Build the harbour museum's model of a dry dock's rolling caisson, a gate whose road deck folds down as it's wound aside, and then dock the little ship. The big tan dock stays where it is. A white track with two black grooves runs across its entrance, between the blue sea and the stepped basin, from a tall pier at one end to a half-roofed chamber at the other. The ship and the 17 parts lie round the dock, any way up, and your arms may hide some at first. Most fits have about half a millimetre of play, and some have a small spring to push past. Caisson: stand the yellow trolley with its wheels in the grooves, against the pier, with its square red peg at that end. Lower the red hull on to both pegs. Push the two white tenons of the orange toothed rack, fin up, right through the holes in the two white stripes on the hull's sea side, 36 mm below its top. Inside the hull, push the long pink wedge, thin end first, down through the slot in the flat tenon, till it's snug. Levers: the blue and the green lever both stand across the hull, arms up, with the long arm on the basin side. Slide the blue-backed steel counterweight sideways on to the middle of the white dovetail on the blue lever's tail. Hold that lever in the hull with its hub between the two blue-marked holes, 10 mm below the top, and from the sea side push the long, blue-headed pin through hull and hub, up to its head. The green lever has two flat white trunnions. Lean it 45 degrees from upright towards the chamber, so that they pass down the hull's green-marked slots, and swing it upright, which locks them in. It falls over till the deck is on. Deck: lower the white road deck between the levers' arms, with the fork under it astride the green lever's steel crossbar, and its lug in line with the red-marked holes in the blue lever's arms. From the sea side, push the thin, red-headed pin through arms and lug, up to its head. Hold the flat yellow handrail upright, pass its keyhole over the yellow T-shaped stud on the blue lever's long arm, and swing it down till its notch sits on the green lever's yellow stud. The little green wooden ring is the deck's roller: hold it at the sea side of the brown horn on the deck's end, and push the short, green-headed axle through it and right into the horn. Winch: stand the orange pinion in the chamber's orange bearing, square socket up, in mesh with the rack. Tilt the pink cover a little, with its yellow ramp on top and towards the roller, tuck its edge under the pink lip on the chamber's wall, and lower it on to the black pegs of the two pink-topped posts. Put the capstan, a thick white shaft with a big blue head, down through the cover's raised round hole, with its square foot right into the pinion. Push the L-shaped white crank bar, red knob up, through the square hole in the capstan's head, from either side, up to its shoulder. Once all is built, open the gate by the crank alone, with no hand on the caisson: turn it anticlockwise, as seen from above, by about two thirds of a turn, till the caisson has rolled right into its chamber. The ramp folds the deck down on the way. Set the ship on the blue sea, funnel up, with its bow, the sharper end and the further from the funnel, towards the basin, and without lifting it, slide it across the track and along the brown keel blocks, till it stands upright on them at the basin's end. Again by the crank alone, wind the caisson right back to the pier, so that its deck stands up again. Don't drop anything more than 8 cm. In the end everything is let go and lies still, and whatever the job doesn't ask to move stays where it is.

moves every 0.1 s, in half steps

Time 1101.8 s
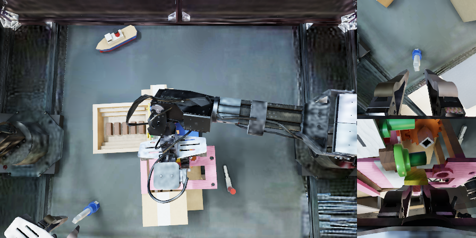C584 R501636230513571431599487505012 L433638199501600503579501439026

R499480504
R499480504500500506490
R501480504
R499480504
R499480504
R499480504
R499480504
R499480504
R499486504
